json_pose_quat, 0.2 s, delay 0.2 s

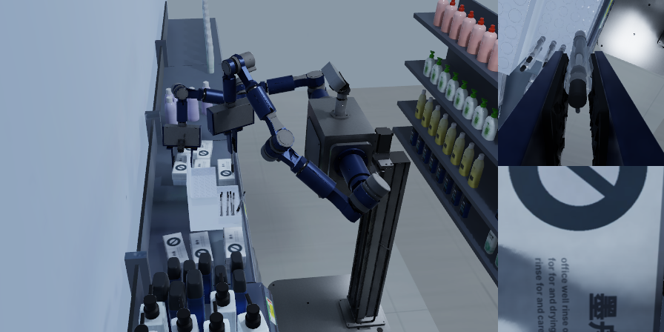R 593 -181 50, 6 25 -97, 99 -11 4, 67. L 400 100 299, -2 -2 -100, -92 -38 3, 9. Camera 490 1562 1227, -8 -82 -56, -99 10 0
{"right": {"position": [0.593, -0.181, 0.050], "rotation": [0.072, -0.738, -0.662, -0.107], "gripper": 0.067}, "left": {"position": [0.400, 0.100, 0.299], "rotation": [0.016, 0.832, -0.555, -0.002], "gripper": 0.009}}

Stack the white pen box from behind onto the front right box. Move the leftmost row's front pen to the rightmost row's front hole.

{"right": {"position": [0.591, -0.180, 0.062], "rotation": [0.071, -0.738, -0.663, -0.108], "gripper": 0.051}, "left": {"position": [0.393, 0.025, 0.228], "rotation": [0.001, 0.823, -0.568, -0.001], "gripper": 0.002}}
